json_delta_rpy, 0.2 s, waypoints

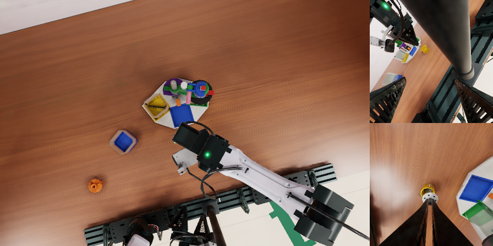R 206 -19 70, 0 7 -100, 96 27 2, 7. L 9 58 84, 78 -43 -45, -62 -51 -60, 94. Camera 263 22 888, 4 -1 -100, -26 -97 0

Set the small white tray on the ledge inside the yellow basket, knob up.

{"right": {"position": {"x": 2.3, "y": 1.7, "z": -2.6}, "rotation": {"roll": -0.2, "pitch": 0.0, "yaw": -0.1}, "grip": 0.00}, "left": {"position": {"x": -0.1, "y": -0.1, "z": -0.1}, "rotation": {"roll": 0.0, "pitch": 0.0, "yaw": -0.1}, "grip": 1.00}}
